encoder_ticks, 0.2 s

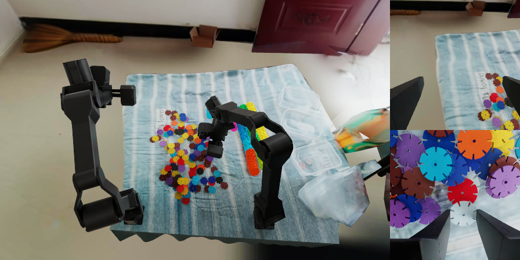R joints 26 110 68 -44 -7 -54, 305 -59 10, 2 14 -99, 99 -17 -1, 25. L joints 19 68 74 -46 16 13, 333 296 300, 78 -2 -63, -2 -100 1, 86. Camera -184 8 862, 55 2 -83, 3 -100 0
2342,3296,2821,1549,1966,1433,25,2264,2823,2888,1519,2229,2196,86

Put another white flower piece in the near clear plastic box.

2347,3285,2817,1549,1973,1434,22,2264,2823,2888,1519,2229,2196,86
